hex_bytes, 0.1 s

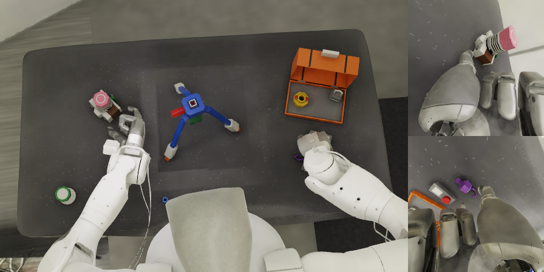R 320 1476 308, 21 98 -6, -8 -5 -100, 55, tips -54 -65 199, -51 -129 198, -23 -77 97, -4 -81 91, 15 -88 82. L -278 1497 435, -69 32 65, 68 -2 74, 76, tips -55 55 200, -54 146 199, -21 75 100, -1 76 94, 18 83 84. Camera 1538, 0 97 24, 100 0 0

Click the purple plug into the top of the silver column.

80D7FB80C81A8237F165580080080080080080080080080080080080080080080081080080680080080034F800800800800800800800800800800800800800800800
